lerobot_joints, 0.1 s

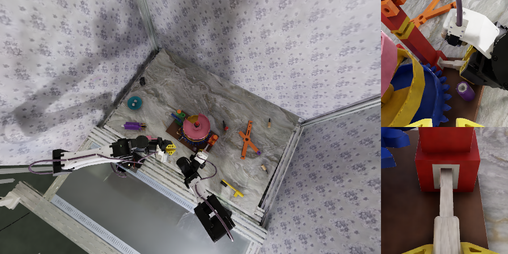R joints 65 100 32 11 56 53, 254 -88 24, 88 -8 -47, -9 -100 0, 13. L joints -47 45 27 -7 15 35, 178 62 183, 44 -80 -40, -87 -26 -43, 12. Camera 168 -44 942, 20 11 -97, 50 -87 0
{"right_j1.pos": 64.7, "right_j2.pos": 100.5, "right_j3.pos": 32.0, "right_j4.pos": 10.8, "right_j5.pos": 56.0, "right_j6.pos": 52.8, "right_grip.pos": 14, "left_j1.pos": -47.3, "left_j2.pos": 44.6, "left_j3.pos": 26.7, "left_j4.pos": -6.7, "left_j5.pos": 14.6, "left_j6.pos": 34.9, "left_grip.pos": 13}

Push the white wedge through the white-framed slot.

{"right_j1.pos": 63.8, "right_j2.pos": 100.0, "right_j3.pos": 33.4, "right_j4.pos": 8.7, "right_j5.pos": 55.2, "right_j6.pos": 52.6, "right_grip.pos": 0, "left_j1.pos": -47.3, "left_j2.pos": 44.6, "left_j3.pos": 26.7, "left_j4.pos": -6.7, "left_j5.pos": 14.6, "left_j6.pos": 34.9, "left_grip.pos": 13}
